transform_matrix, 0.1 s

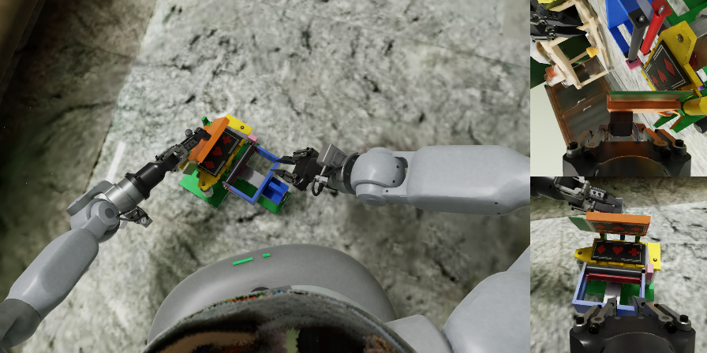R 388 -87 214, 39 54 -75, 81 -59 0, 22. L 491 70 232, 54 -83 -12, 33 34 -88, 31. Camera 115 -5 1261, 24 -5 -97, -20 -98 0
right matrix: 0.442 0.809 0.389 0.388 0.606 -0.588 0.536 -0.087 0.662 -0.001 -0.749 0.214; gripper: 0.022
left matrix: -0.775 0.330 0.539 0.491 -0.436 0.337 -0.834 0.070 -0.457 -0.882 -0.117 0.232; gripper: 0.031

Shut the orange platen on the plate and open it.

left matrix: -0.817 0.231 0.528 0.501 -0.480 0.235 -0.845 0.079 -0.320 -0.944 -0.081 0.235; gripper: 0.024
